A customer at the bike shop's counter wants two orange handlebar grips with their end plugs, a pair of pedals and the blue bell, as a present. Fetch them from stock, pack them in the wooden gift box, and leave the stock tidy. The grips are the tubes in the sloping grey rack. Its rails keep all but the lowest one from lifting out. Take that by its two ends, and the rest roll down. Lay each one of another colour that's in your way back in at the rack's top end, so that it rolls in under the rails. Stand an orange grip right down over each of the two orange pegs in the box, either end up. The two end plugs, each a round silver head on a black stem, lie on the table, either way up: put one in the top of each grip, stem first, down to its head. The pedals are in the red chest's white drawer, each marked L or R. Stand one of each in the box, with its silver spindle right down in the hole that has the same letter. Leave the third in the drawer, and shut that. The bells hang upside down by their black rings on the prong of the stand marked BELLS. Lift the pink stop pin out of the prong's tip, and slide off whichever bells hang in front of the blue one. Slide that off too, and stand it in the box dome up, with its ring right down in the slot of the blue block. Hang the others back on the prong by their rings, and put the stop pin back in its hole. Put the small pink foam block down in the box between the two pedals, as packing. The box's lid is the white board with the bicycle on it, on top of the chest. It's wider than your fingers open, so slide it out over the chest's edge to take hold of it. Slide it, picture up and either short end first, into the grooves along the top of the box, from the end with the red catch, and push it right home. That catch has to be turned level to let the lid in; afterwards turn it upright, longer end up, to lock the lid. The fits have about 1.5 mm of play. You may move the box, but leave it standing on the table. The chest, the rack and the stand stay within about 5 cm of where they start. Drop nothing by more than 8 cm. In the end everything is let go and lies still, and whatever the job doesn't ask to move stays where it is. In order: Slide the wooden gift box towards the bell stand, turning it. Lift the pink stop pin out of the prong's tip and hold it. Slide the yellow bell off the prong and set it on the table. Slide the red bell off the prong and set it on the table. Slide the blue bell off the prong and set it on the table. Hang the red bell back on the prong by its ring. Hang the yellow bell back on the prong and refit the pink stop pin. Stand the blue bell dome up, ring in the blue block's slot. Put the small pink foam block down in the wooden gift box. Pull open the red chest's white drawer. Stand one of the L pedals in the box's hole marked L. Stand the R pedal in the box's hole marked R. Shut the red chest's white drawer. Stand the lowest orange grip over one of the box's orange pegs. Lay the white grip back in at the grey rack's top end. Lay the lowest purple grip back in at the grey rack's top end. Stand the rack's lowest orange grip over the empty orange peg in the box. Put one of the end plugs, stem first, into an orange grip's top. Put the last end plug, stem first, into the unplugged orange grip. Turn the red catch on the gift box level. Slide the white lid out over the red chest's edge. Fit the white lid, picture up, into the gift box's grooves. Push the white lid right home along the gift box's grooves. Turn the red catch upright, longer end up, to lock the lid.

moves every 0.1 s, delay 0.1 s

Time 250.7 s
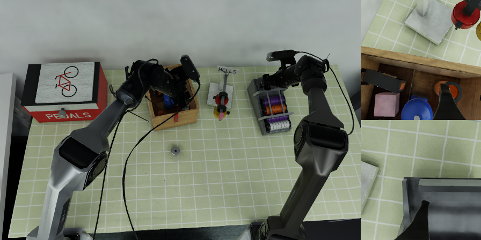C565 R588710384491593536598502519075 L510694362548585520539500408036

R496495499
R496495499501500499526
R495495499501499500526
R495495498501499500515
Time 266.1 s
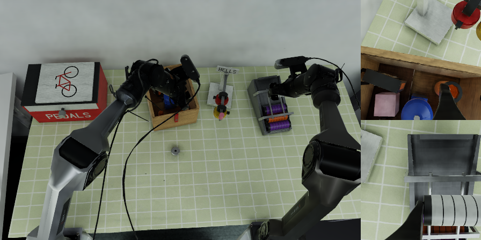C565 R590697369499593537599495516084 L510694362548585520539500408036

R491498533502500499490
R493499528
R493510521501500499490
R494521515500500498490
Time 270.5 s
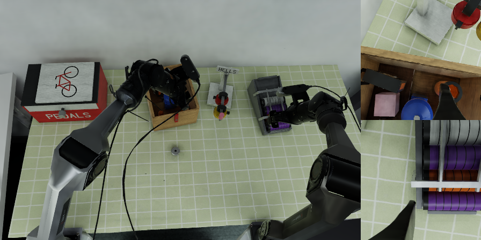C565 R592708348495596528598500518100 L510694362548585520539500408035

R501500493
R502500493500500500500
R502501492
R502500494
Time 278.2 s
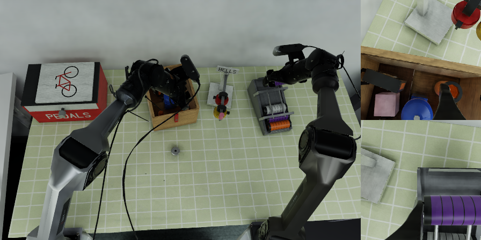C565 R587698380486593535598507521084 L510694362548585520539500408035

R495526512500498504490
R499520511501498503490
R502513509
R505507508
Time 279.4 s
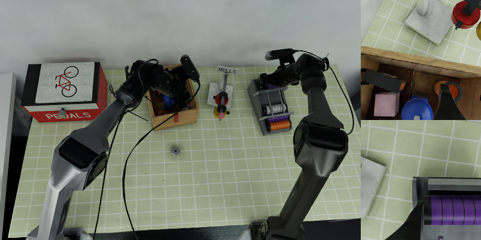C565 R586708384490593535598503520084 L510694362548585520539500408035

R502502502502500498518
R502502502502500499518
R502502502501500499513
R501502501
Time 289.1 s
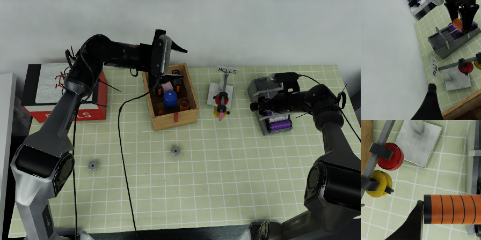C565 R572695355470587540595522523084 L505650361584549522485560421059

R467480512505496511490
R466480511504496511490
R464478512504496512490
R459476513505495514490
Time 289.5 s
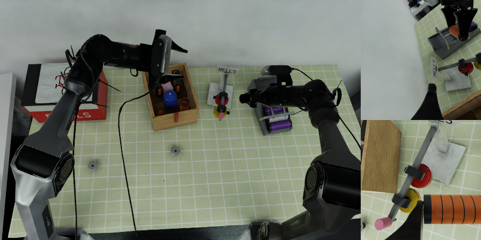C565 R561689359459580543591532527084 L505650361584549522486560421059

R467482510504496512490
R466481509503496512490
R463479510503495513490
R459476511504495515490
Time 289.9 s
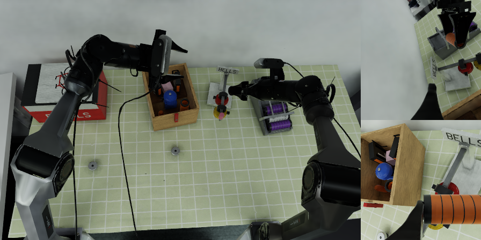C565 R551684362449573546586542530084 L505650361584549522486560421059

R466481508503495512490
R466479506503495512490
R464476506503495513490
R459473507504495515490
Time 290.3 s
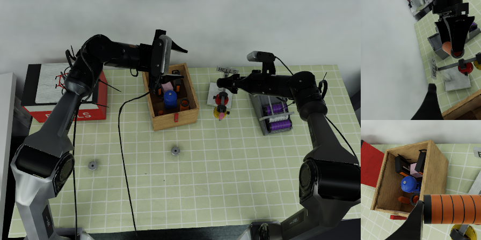C565 R541678365439564546579551534084 L505651361584549522486560421059

R467478505503495512490
R468477504503495513490
R469476503503495513490
R469476502503495512490
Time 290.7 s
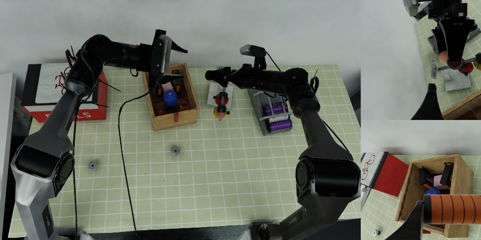C565 R531672367430554547571560538084 L505651361584549522486560421059

R474479501503495510490
R478481500503495508490
R481483499502495507490
R483484499502496507490
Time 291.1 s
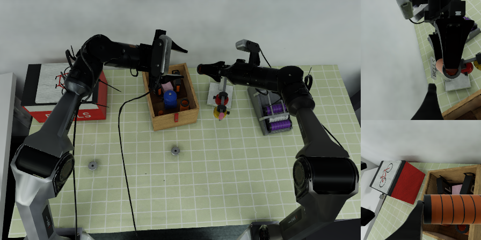C565 R525667369424545546564566541084 L505651361584549522486560421059

R484486498502496506490
R485487498502496505490
R488489498501496504490
R488489498501496504490
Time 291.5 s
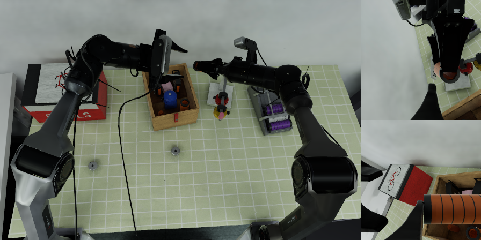C565 R522664369422541546560568542084 L505651361584549522486560421059

R488489497501496504490
R488489497501496505490
R490490497501497504490
R492492497501497503490
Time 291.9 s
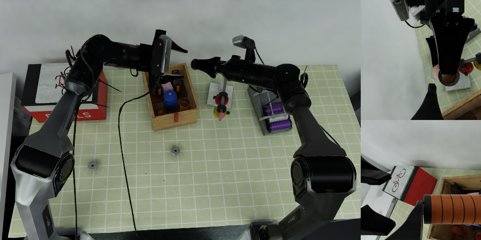C565 R520662369420539546558569543084 L505651361584549522486560421059

R493494497501497502490
R494494497501497502490
R494494497501497501490
R494495497501497501490
R494495497501497501490
R494495497501497501490
R494495497501497501490
R494495497501497501490
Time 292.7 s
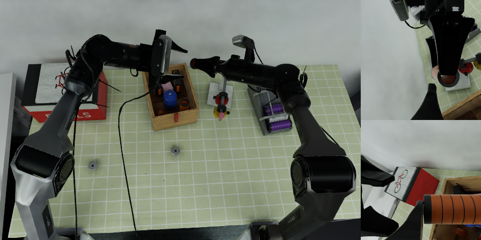C565 R519662369419538546557570543084 L505651361584549522486560421059

R495495498
R497497498
hold
hold
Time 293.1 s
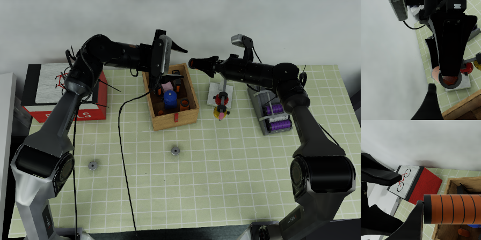C565 R518660368418537544556570545084 L505651361584549522486560421059

hold
L505504504501501499500
L510507508
L514508510
L514506509
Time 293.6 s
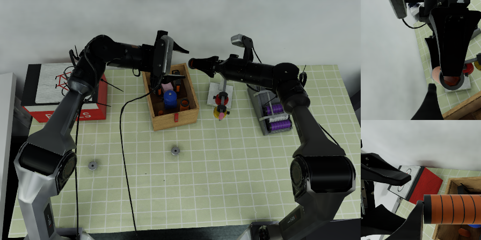C565 R518660368418537544555570545084 L507653362585549521486559421059

L511501505502501499500
L509500504
L507499503
L507499503
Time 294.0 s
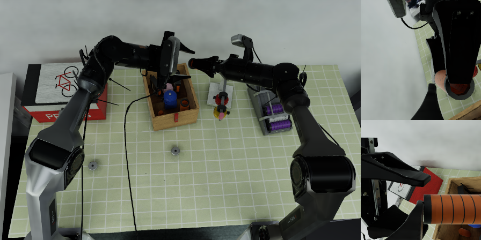C565 R518660368418537544555570545084 L511655364585548520485559421059

L506499503
L506500503
L507500503
L504499502
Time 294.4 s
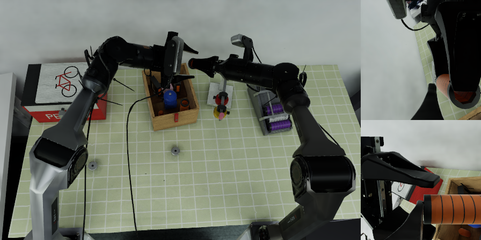C565 R518660368418537544555570545084 L513656365585548520485559421059

L502498502
L499498502
L499497502
L499497502
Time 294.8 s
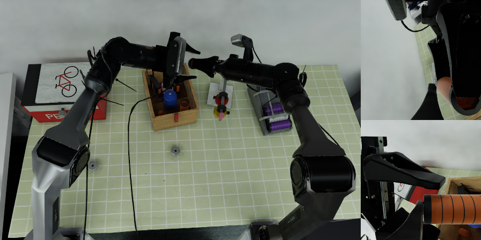C565 R518660368418537544555570545084 L514657365586548520486559421059

L499498502502499500462
L499498501502499500462
L498498501502500501476
L499497499502501501492
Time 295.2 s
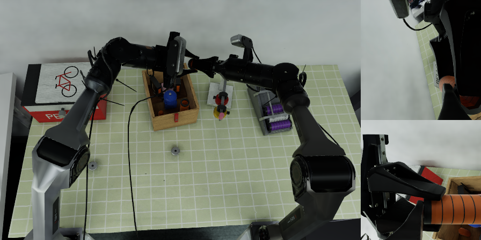C565 R518661368418537543555570545084 L514657365585547521487559421030

L499496499502501501492
L499496499502501501492
L499496499
L499496499
L499497499
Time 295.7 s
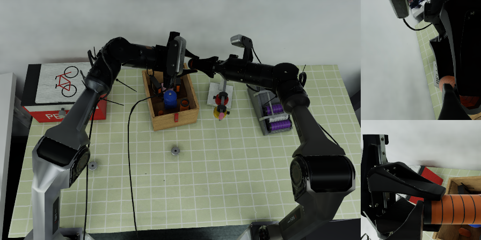C565 R518661368418537543555570545084 L514657365585548521487559421030

L499497499
L499497499
L499497499
L499497499
L499497499
L499497499
L499498499
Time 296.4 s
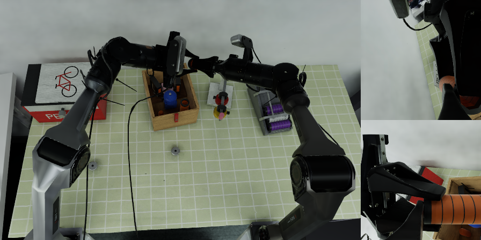C565 R518660368418536544555570545084 L514657365585548521486559421030

L499498499
L499498499
L500498499
L499498499
L499498499
L499498499
L500498499
L500498499
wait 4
R500500501500500500517
R500501501500500500517
R500501500500500500513
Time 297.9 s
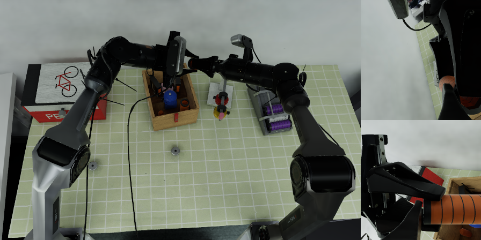C565 R517660368418536544555570545093 L514656365585548521485560422030

R500500501
hold
hold
hold
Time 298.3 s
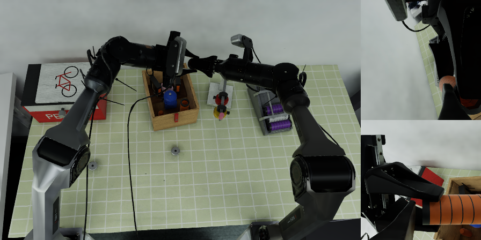C565 R517660368418536544555571545100 L514656365585548521484561422030

R510496495
R520492489
R526495480499499497460
R526501473497497495460
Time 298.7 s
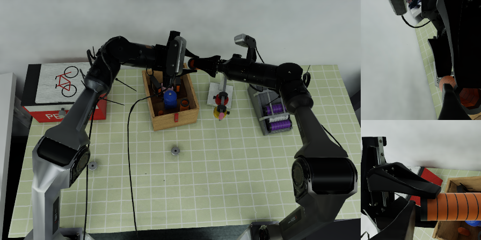C565 R521659367418537544556570545093 L514656365585548521485560422030

R509516472495495491470 L493500499498498501490
R493529474494494489489 L486500497496497502490
R483535477493494488500 L481500496495496502490
R479537477494493487500 L480507497492494504490
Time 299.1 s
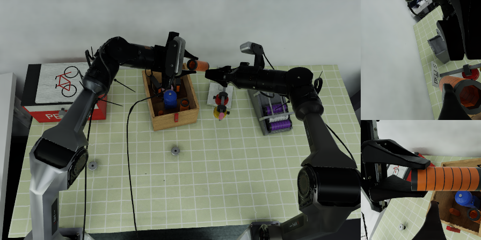C565 R524663359420546539560566545057 L513656363585549521486558420029

R479536477496493485500 L481515498489492507490
R483532480497494486500 L484519499488492508490
R484532478498494485500 L483522497487491508490
R485533476499493485500 L483524495486490509490
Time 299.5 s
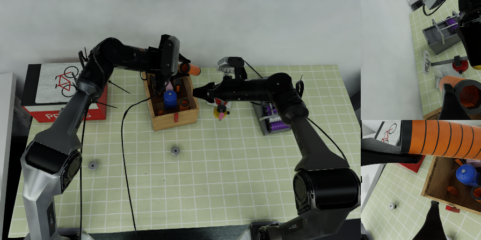C565 R518673353424558530565560547057 L508658362581555522489550414029

R488529479500494487500 L485520496488491508490
R489529478501493486500 L483521496487490508490
R489531476502492484500 L481523495486488509490
R492525480501493487500 L484519495489491507490
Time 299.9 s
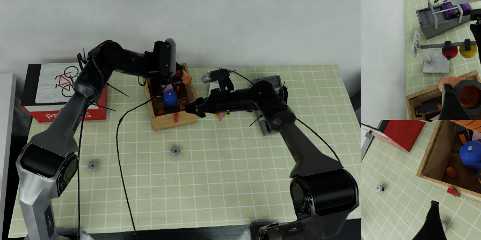C565 R513682346432569524569550553057 L503663361574564522496538407029

R492527479502492486500 L482520494488489508490
R492529477504491485500 L480522492487488509490
R495522483503493488500 L484517494490490508490
R494524482504492488500 L482519493490489508490
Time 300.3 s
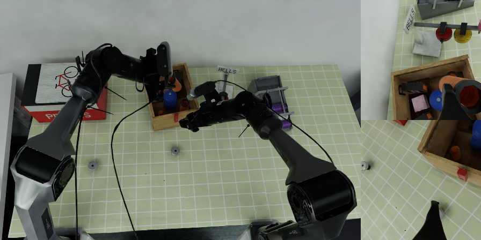C565 R509691337443580519569535563057 L497670359564573522507523403029

R494526480506490486500 L480521491489487509490
R493532478508488484500 L478526492488486510490
R493534476508486484500 L479529494488486511490
R494531480508488486500 L486533498489490510490
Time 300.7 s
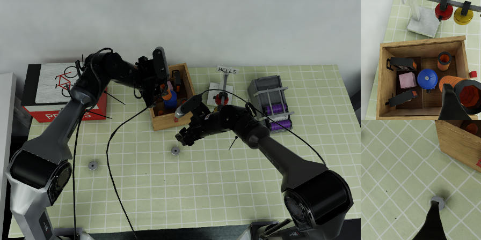C565 R507700330453587518565520573057 L491676356554581522520513403029

R495528484507490489500 L492533500491494508490
R497523489506492492500 L497531501492498507490
R498519492504494494500 L499530502493500506490
R499517494502496495500 L499525502495501505490
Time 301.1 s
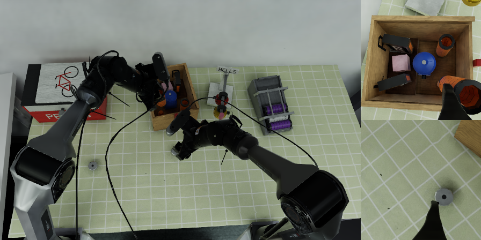C565 R505706326460589520557508582057 L489683356547586519527506404029

R500515494502497495500 L500521502496501504490
R501514495501497496500 L500517501497501503490
R501513495501498497500 L500515501497501503490
R501511496 L499513501498501502490
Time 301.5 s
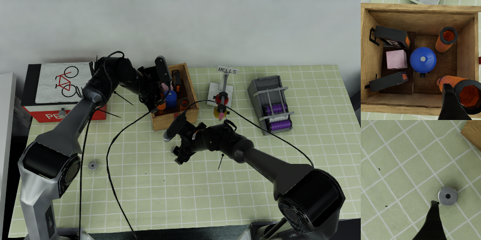C565 R504709324463590521554503584057 L489689356544588514527502404029

R501510496500498497500 L499513501498501502490
R501511496500498497500 L499513501498501503490
R501512496500498497500 L499515501497501503490
R501510496 L499512501498501502490
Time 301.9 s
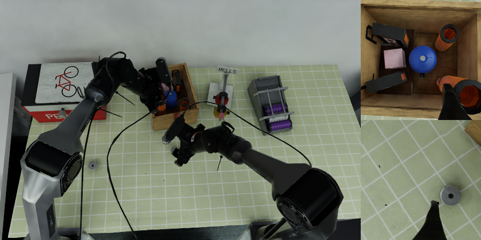C565 R503711323464591521552501586057 L489692357544589513527501404029

R502508497 L499509500
R502507497 L499506500
R502507498 L499506500
R502507498 L499506500
R502507498 L499506500
R502506498 L499506500
R502506498 L499505500
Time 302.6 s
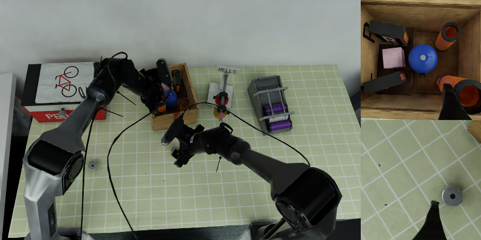C565 R503712323464591521551500586057 L489693357543589512527500404029

R502505498 L499504500
R502505498 L499502500
R502505498
R502504498
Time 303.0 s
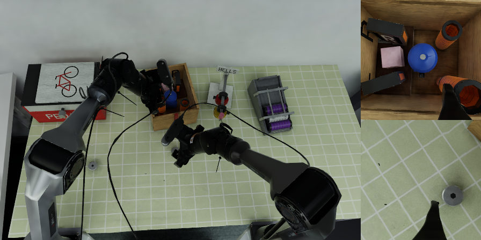C565 R503712323464591521551500586057 L489694357543590511526500404029

R502504498
R501504498
R501504499
R502504499
R502504499
R501503499
R501504499
R502504499
R502503499
R501503499
R501504499
R502503499
R502503499
R501503499 L500502500
R502504499 L500504500
R502503499 L500506500
R502503499 L500509501
R502503499 L500509502
